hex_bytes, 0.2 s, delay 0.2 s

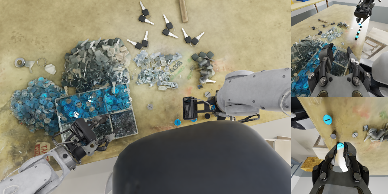R 232 849 110, 0 100 -1, -1 1 100, 19. L -101 784 53, 75 25 61, 63 0 -78, 38. Camera 920, 0 99 17, 100 0 0

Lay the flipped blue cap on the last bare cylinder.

8297B37FC7FF7F886CFFF800800800800800800AF2
